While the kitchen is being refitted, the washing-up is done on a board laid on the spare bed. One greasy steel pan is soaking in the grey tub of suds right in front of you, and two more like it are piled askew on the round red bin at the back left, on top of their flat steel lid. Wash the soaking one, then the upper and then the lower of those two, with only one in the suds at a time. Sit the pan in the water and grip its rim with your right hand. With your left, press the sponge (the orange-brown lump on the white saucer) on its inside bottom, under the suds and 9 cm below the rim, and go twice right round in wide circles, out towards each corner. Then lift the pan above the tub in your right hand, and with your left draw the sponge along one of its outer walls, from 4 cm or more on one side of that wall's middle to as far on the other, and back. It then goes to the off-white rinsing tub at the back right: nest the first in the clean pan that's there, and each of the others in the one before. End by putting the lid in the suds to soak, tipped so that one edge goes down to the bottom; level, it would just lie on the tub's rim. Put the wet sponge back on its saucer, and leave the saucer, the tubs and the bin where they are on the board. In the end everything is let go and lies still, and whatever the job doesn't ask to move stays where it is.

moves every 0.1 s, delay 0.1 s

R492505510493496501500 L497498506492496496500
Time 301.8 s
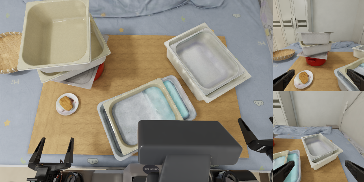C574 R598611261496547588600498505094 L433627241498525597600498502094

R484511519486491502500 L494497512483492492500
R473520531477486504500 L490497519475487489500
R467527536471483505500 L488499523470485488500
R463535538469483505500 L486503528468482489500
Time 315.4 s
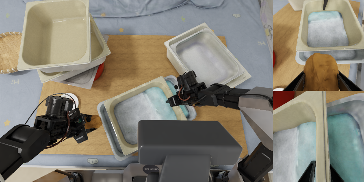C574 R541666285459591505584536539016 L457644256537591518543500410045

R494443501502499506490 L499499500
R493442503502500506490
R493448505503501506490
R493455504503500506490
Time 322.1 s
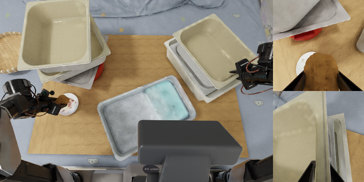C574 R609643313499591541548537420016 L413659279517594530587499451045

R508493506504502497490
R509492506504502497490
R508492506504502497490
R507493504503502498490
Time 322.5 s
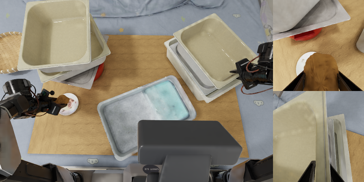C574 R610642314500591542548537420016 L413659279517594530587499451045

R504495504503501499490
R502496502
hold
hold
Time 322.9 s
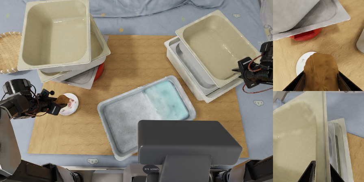C574 R611640315502589545547539421016 L413659279517594530587499451045

hold
hold
hold
hold
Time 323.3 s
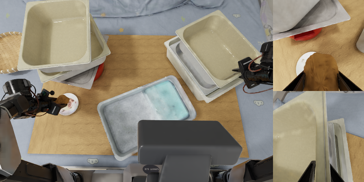C574 R611641315502590544547538421016 L413659279517594530587499451045

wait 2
R500509500 L497511503
R499517500 L493522506
R499523499 L490536507
R499525498 L489544506
R499525499 L491543503498499498490
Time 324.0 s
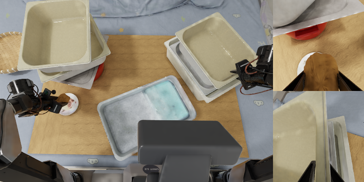C574 R612646315502589546547539421016 L410667283517593532587501451045

R498524499 L494538500497499498490
R499524499 L497530498
R498524499 L499524499
R498516499499500500514 L501522498
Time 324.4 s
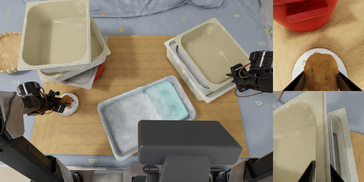C574 R612654315502589546547539421016 L407679284517594530588499452045

R499508499499500500513 L501521498
R499503499499500499509 L501514497499500500521
R499509493496500500500 L501507497499500500521
R498502488495499500500 L501501499500500500515
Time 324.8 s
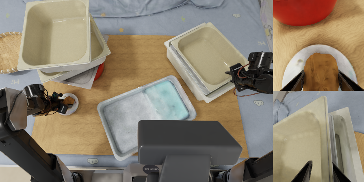C574 R612654317503587549546542422027 L407686284518594530588498452056

R498493484495499500500
R498482479496500500500 L502485499501501499500
R499476477496500499500 L502470499
R499477479496499499500 L505451498
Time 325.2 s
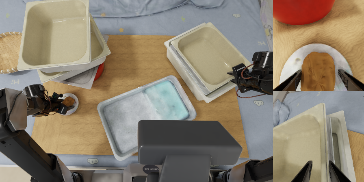C574 R611648313502588548546542422028 L408684282519594528588496452064

R500480481497499499500 L508438497503501501500
R501493486496500500500 L513431495504504504500
R501504489495501500500 L514428495506507507500
R501510492495501500500 L514427498507513511500
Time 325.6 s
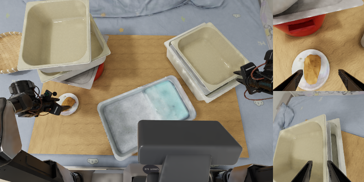C574 R610638309502586550547544423028 L413663279519594527586496450064

R501512491494500500500 L513427500508518514500
R501512491494500500500 L514427507509521515500
R501512491494500500500 L515428511509522516500
R501509494496500500500 L516431520510524516500
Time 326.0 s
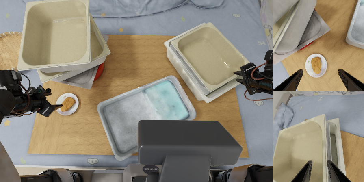C574 R610638309502587549547543423028 L417637279509595529571515431064

R501507496497500500500 L517434525509525516500
R501504497 L517441534509526517488
R500502498 L518447542508527517488
L516464542505523513482
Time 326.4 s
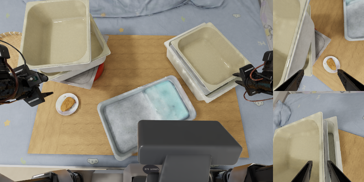C574 R611640308502588547547541422028 L423612288497592538536537414057

L513476539504518510488
L507492523501509505494
L503501511500503501500
L500503502
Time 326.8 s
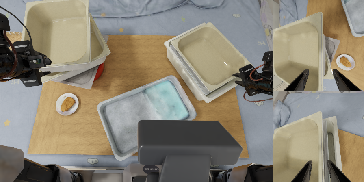C574 R611641308502589546547540421028 L427603300494590544514544412043

hold
hold
hold
hold
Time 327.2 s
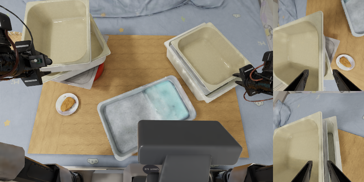C574 R611641308502589546547540421028 L427603300494590544514544411043

R506509499
R512518497
R511521496
R507519497
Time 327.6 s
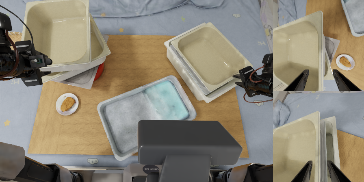C574 R613644307502588547547540422028 L427603300494590543514544411043

R503515500
R501513500
R501515500
R500514500
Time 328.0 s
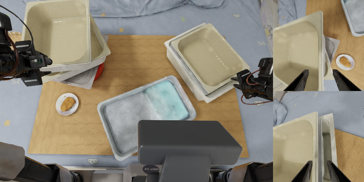C574 R614650307502589547547540421028 L427603300494590543513544411043

R500509500
R500504500
R497490501
R494478501
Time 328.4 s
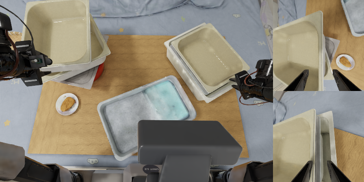C574 R614652306502589546547540421028 L427603300494590543513544411043

R494469503
R493463506
R495475505
R497488504
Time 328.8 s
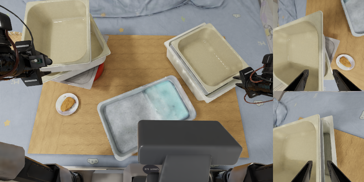C574 R613641307502589545547539421028 L427603300494590543513544411043

R499497502
R499499502
R499499502
R499499502
hold
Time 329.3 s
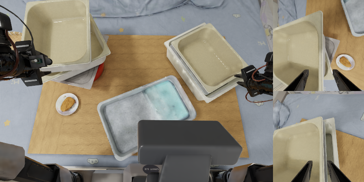C574 R612641307502589546547540421028 L427603300494590543513544411043

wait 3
L500511504498500500500
L499522509497500500500
L499529511496500499500
L499530510497500499500
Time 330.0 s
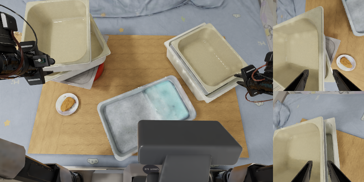C574 R612641307502589546547540421028 L426607302494591542513542410043

L499526509498500500494
L499523507499500500494
L499521508499500500493
L499522507
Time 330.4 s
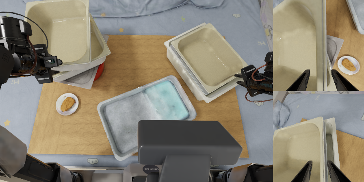C574 R612641307502589546547540421028 L426617306494591540513541410038

L500514505500500500463
L500507501499500499465
L500501500500500499479
L500501500500500500484
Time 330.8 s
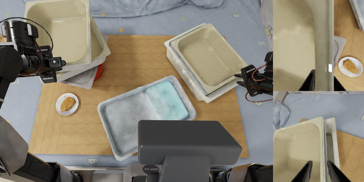C574 R612641307502589546547540421028 L426621308494592540513540409017

L500501500500500500484
L500501500500500500484
L499495500501500500490
L500489501502500500490
L500479502504500501490
L500469504507500501490
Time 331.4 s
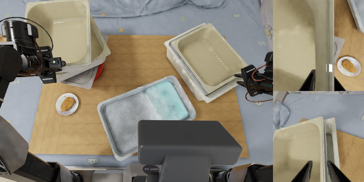C574 R612641307502589546547540421028 L426621307495592538513538409016

L500458508512500501490
L499449512516500502490
L499456513515500502490
L500468509512500501490
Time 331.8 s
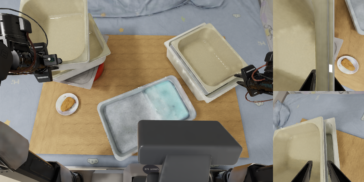C574 R612641307502589546547540421028 L426614306494591541513541410016

L499479506509500501490
L499482505508500501490
L499479506509500501490
L499477508510500501490
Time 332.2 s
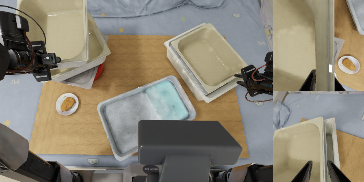C574 R612641307502589546547540421028 L426613307494591541513542410016

L500480507508500501490
L500488503505500500490
L500497501
hold
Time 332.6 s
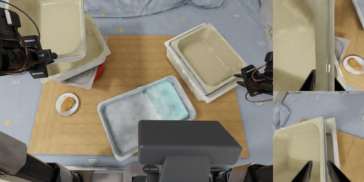C574 R612641307502589546547540421028 L426607308493587549512549414016

hold
hold
L505502494499504500490
L510502488499507500490
L519502476499513500490
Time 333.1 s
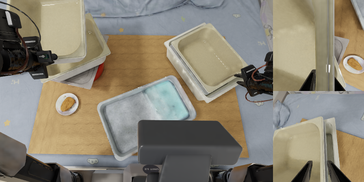C574 R612641307502589546547540421028 L426608307494588548510548413016

L525498469500518501490
L532496461501522500490
L534495457501523499490
L534496455500523499490
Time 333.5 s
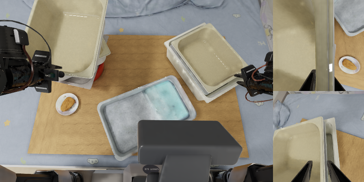C574 R612641307502589546547540421028 L436610296505589545487546412016

L534497456500523500490
L535501458500524500490
L535504458500524499490
L536512460499524499490
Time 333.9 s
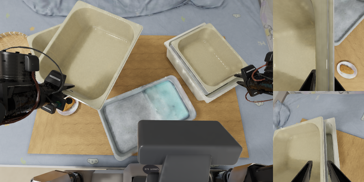C574 R612641307502589546547540421028 L448611280517590541460544420016

L536518460498524499490
L539529462498524499490
L540539464498525499490
L539549467497524500490
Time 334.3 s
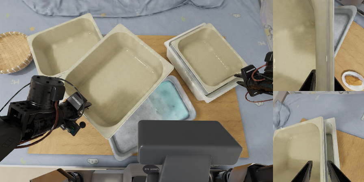C574 R612641307502589546547540421028 L462619267528590533437543436016

L537555469496522501490
L531555474496518501490
L527553477495516501490
L517550484496511501490
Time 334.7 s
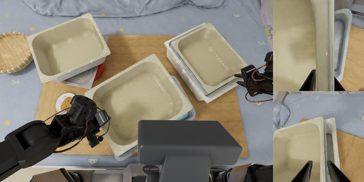C574 R612641307502589546547540421028 L475638258535590524422543454016

L511549489496507501490
L504549492496503502490
L501550493496501502490
L499548492496501501490
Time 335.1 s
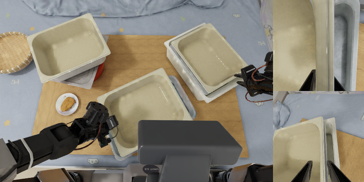C574 R612641307502589546547540421028 L479654257537590522419543460016

L499547491496501501490
L496541490495501503490
L497532492495500503490
L498525494497500501490
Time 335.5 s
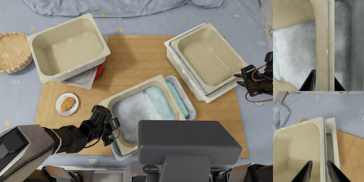C574 R612641307502589546547540421028 L479669255537591520418542461016

L499522496
L498515495497499501514
L497509495497499502512
L498505495497500501509
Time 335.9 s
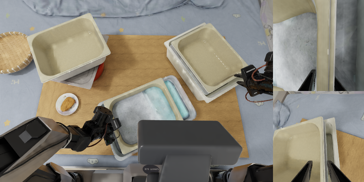C574 R612641307502589546547540421028 L480673256538590521419544460022

L496507490496501502500
L490494488496501503500
L484480485496501503500
L479464485497500501500
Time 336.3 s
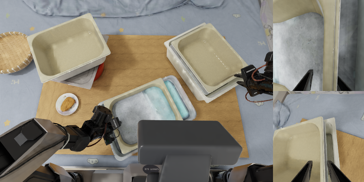C574 R612641307502589546547540421028 L479671256538590521419543460027

L476457484
R487500493500491500500 L466467495493486499511
R474500486500483499500 L457480505489472498511
R459500478500474500500 L449494511484462499519
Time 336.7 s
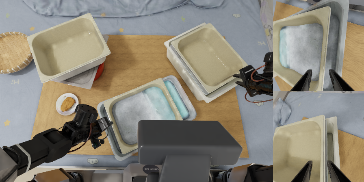C574 R610641306499589546553539425028 L470656255539590522427544448034

R450499474500469500500 L449502511482460498514
R448501474500467500500 L449505513481459498520
R447502475500466501500 L450507511480458497514
R448506478500467501500 L451511511481457495516
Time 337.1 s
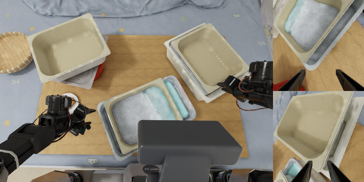C574 R591642297481589541580538454028 L451652264532591526470536412058

R448509480500467501500 L452513510481457494510
R449513482499466500507 L454516509482458492505
R449516485499466500507 L455518510483458491500
R448521488498467500509 L456521508484458490500
